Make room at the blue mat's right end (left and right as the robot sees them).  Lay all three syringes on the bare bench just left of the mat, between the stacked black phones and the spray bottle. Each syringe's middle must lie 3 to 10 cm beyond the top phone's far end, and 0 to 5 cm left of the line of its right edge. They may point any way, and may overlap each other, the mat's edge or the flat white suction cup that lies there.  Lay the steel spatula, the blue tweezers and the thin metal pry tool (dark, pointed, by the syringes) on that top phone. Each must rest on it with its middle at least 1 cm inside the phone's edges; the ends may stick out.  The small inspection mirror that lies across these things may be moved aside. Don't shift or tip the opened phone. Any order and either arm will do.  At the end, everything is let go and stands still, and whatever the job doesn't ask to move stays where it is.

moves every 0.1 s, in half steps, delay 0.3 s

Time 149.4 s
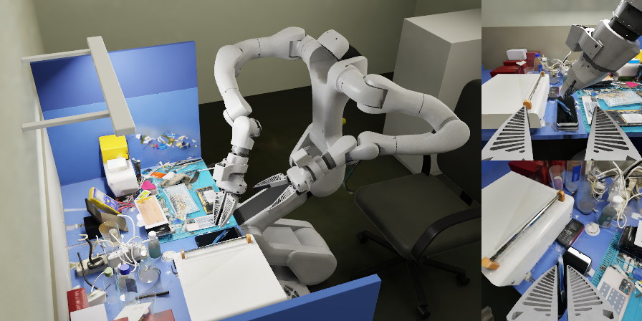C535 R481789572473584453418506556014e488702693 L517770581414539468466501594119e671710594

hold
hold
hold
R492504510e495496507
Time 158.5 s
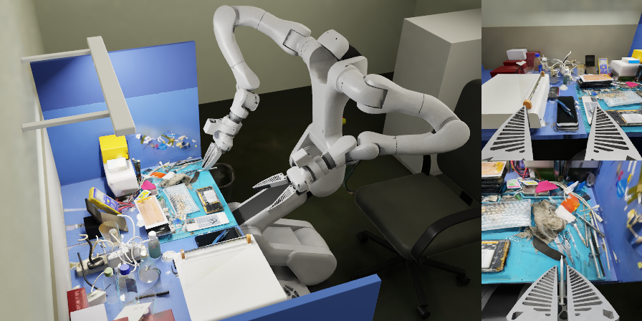C535 R461806679450585483466499594014e484671747 L517770581414539468466501594119e671710594

R501504496
R501504496
R500502496
R500500496
hold
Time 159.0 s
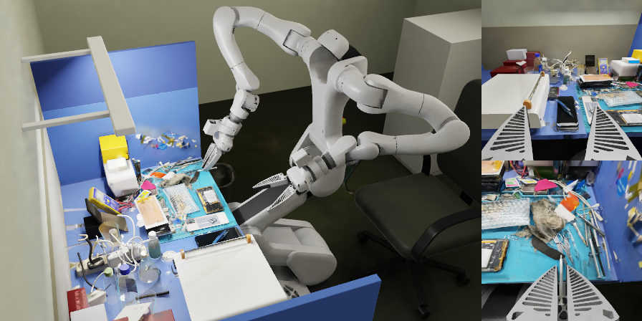C535 R461807679450585483466499594014e484671747 L517770581414539468466501594119e671710594

hold
hold
R501500498499500502486
R501500498499500502486
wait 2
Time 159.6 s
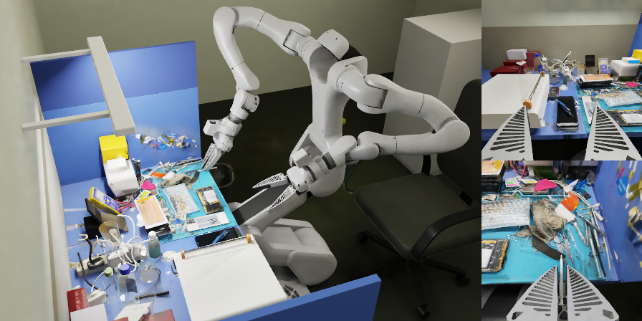C535 R461807679450585482466500594009e484672746 L517770581414539468466501594119e671710594

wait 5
R500482500
R500464500
R502426484509500504496
R506400466519500507496
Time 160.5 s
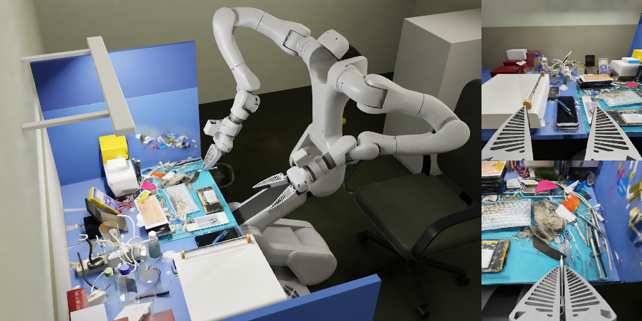C535 R461807679449584482466500594004e484671746 L517770581414539468466501594119e671710594

R505430463511498506496
R500476487e502472471
R498496499e502482484
R494492498
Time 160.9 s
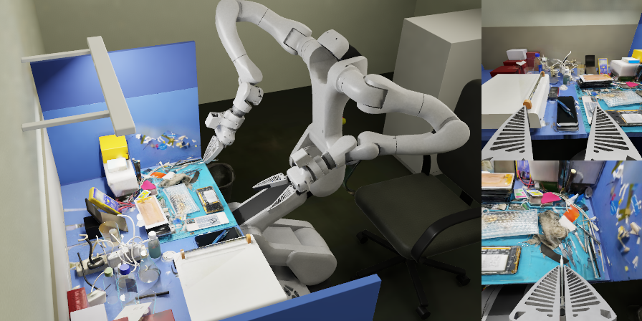C535 R463794675448584489467492594004e485664743 L517770581414539468466501594119e671710594

R496496500
R496496500
R496498500
R498498499
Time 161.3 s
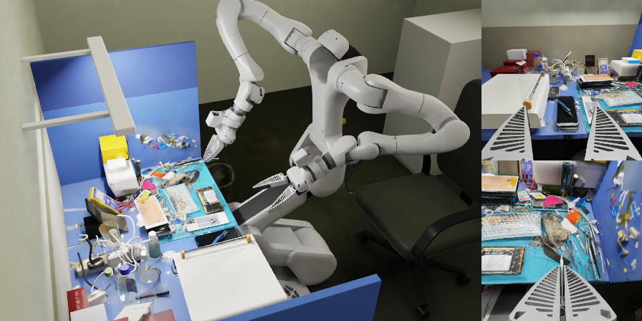C535 R463792674447584489467491594004e485661740 L517770581414539468466501594119e671710594

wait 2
R496500492500498500496e500500496
R488502474499492502496e497502490
R480502445496484505496e494508481
R475504414493476506496e489514472
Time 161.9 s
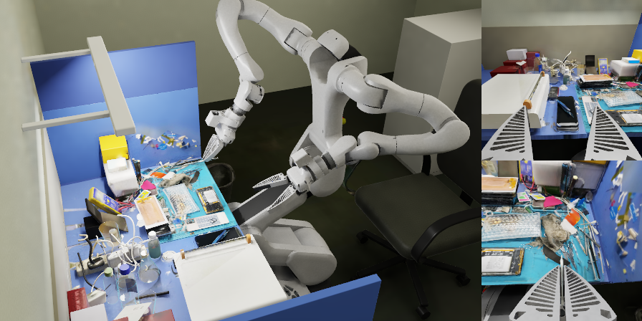C535 R463792674447584489467491594004e485661739 L517770581414539468466501594119e671710594

R472508391493470506496e486520463
R472508370493466508496e485526454
R474508353494460511496e486532448
R480510343494456511496e487536444
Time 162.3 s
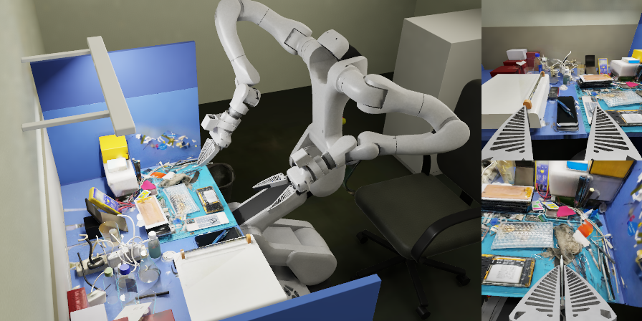C535 R457792662446581480456493590004e484662736 L517770581414539468466501594119e671710594

R488510338496454509496e488540440
R499510333498454510496e490546434
R507512334498454510496e494550431
R515514341500454511496e498554431
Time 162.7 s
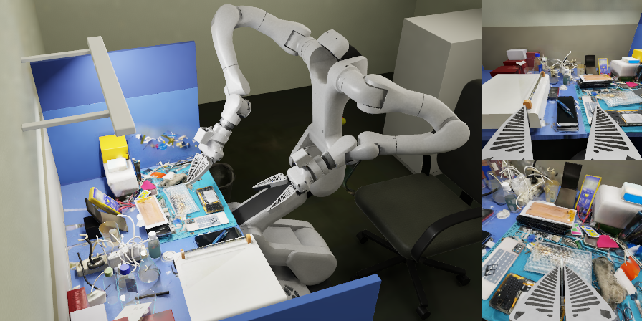C535 R450791632448575460434493575004e482668726 L517770581414539468466501594119e671710594

R518514349503456510496e503558430
R522516361505460508496e507560430
R521518375507464509496e513562432
R520520390508470507496e518562434
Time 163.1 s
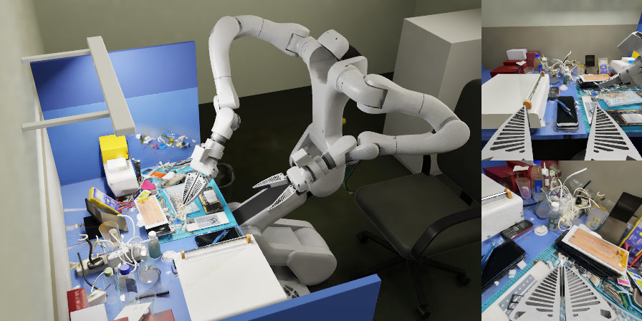C535 R450791598457571444414488550004e481676713 L517770581414539468466501594119e671710594

R517522408509476505496e522562436
R513524426511480504496e526560442
R511528442512486502496e529556445
R507530460513492499496e532552450
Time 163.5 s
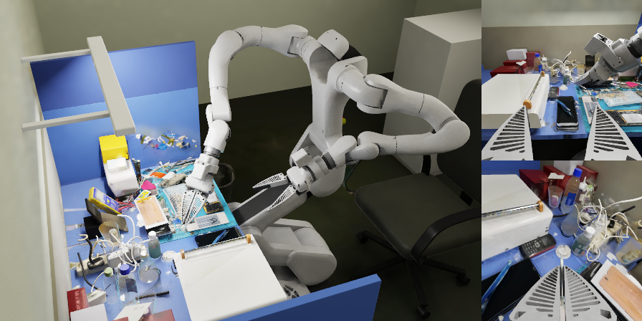C535 R451792573467570437406480527004e484687700 L517770581414539468466501594119e671710594

R508530473512494496496e532548454
R506532485512498496496e532544461
R507532494510500495496e530540466
R508530501509502493496e528534472
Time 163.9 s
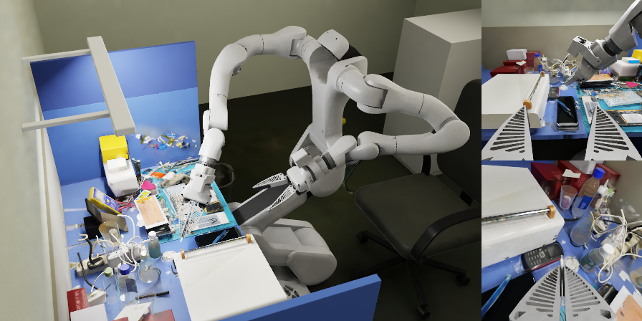C535 R451795562471574440404476517004e489697690 L517770581414539468466501594119e671710594

R508528507509502493496e524526477
R509522505507502494496e520520482
R510516502e512514490
R508510501e507508494
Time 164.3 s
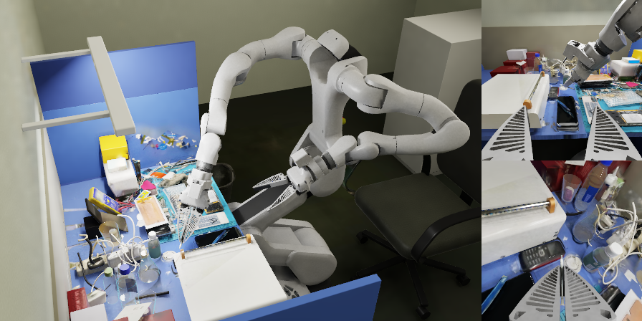C535 R450799561473579445404478516004e494703684 L517770581414539468466501594119e671710594

R508506501
R506504500
R506504500
R506504500
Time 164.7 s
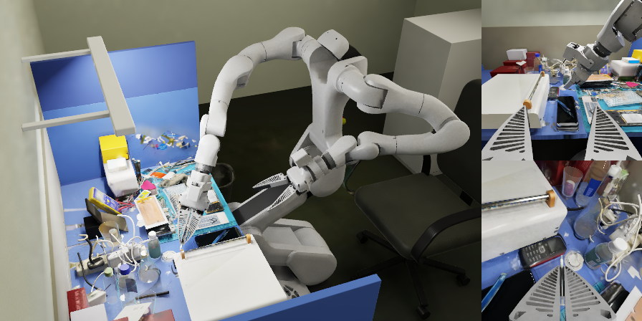C535 R451801562474580447404479516004e496705682 L517770581414539468466501594119e671710594

R504504500
hold
hold
hold
hold
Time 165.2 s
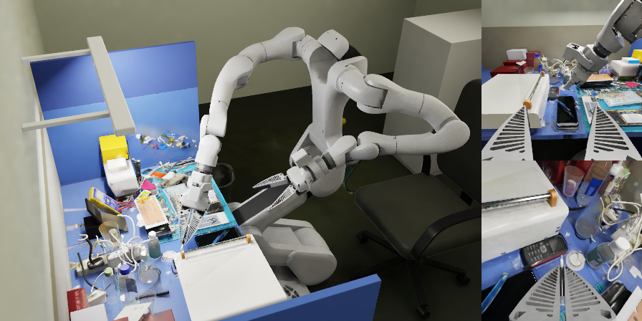C535 R451801562474581447403479516004e496706682 L517770581414539468466501594119e671710594

R502512501
R500524500
R500530500
R500522500
R500514500
R498506499501500503514
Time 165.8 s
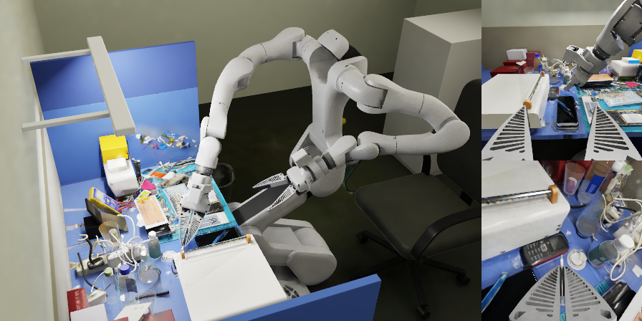C535 R451804562474581447403480516004e497707682 L517770581414539468466501594119e671710594

R498502499502500501507
R499496502502500501505
R499494504
R504460501e484482513
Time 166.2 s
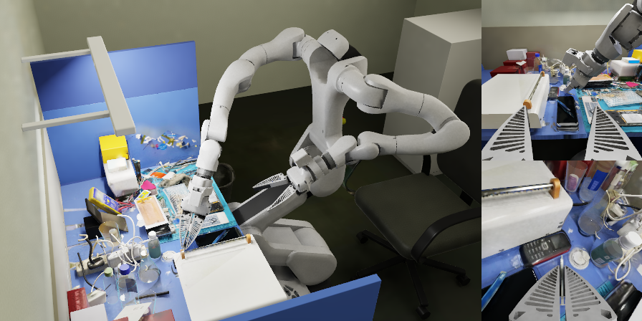C535 R452806561474581447403480516009e498709681 L517770581414539468466501594119e671710594

R506424500e475462516
R506412502
R504410501
R498440499
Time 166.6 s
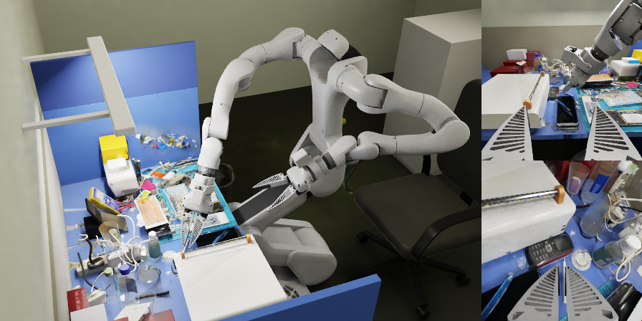C535 R454802561475581448403480515011e497707681 L517770581414539468466501594119e671710594

R491472501
R493492502
R494494500
R494494500
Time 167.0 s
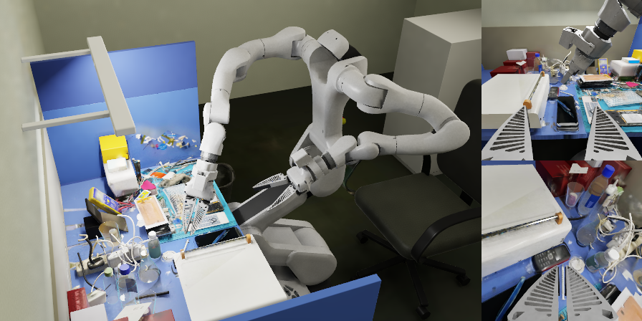C535 R456789561475581448403480515011e494700683 L517770581414539468466501594119e671710594

R496494500
R497496501
hold
hold
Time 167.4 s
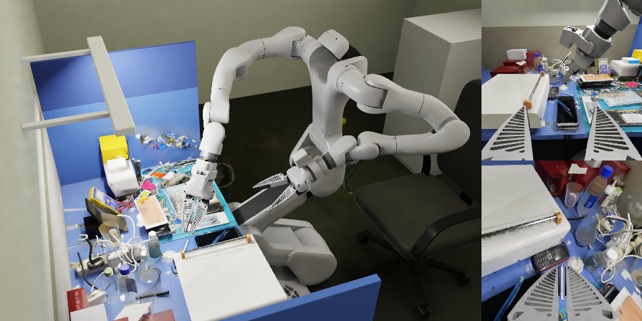C535 R456789561474581448403480516011e494699683 L517770581414539468466501594119e671710594

R495498502e496498505
R484498509499500504500e489494513
R471496519499500508500e480486525
R456494531498502512500e474480535
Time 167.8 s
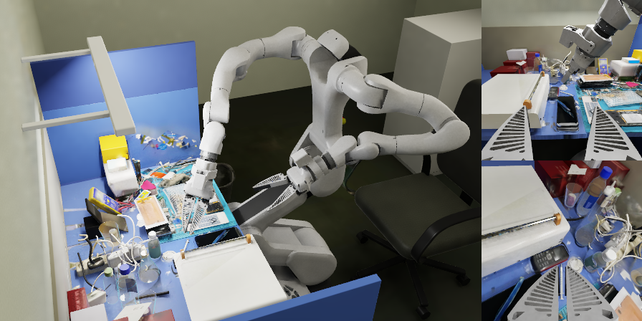C535 R455788561474581448403479516011e493699683 L517770581414539468466501594119e671710594

R444492541497504514500e468472546
R435494559496506516500e466464558
R431492576496508516500e464456568
R429494597498510512500e465450577
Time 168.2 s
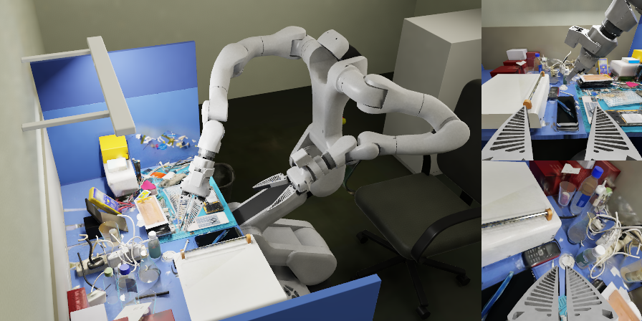C535 R450788566469579448405474517011e490696688 L517770581414539468466501594119e671710594

R430496617496516509500e470446585
R433500637497522507500e476444593
R444502654496526505500e482444598
R456502669495530502500e491444603
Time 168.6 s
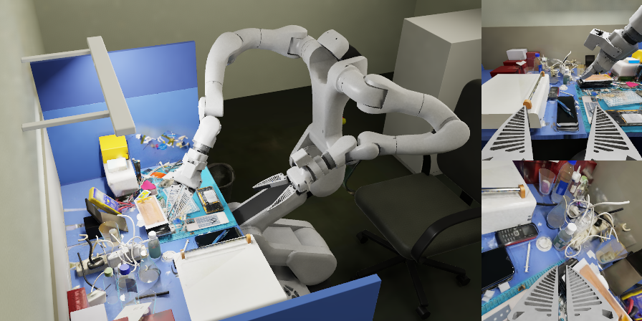C535 R437789584459576449409466523011e483688702 L517770581414539468466501594119e671710594

R470500681494536498500e498446608
R487500687494542493500e509450608
R506502688493544491500e516456606
R523500682491546490500e523462603
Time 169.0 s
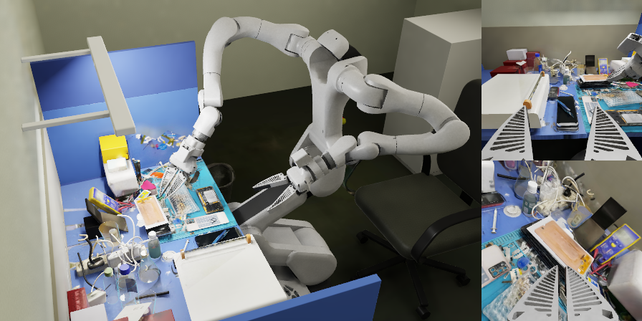C535 R427792617448574458416464541011e480677721 L517770581414539468466501594119e671710594

R543500670492548488500e528468596
R557500654492546488500e532476587
R568502637492542486500e534482579
R572500615492540486500e533488570
